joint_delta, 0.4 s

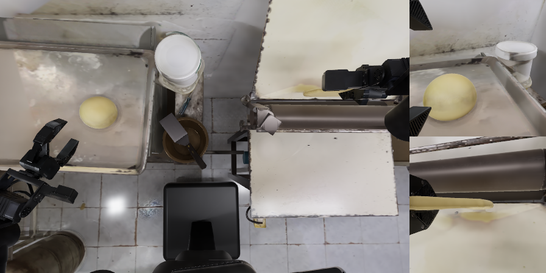R joints 31 -126 -26 -98 -26 26 64, 513 -435 283, 18 -18 -97, 98 0 19, 11. L joints 60 51 59 -126 -19 -19 -27, 404 397 261, 84 -31 -46, -43 16 -89, 103. Camera 302 7 931, 11 -2 -99, 0 -100 2

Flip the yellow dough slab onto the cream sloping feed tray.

R709348433794450366609497 L500500500500500500500499
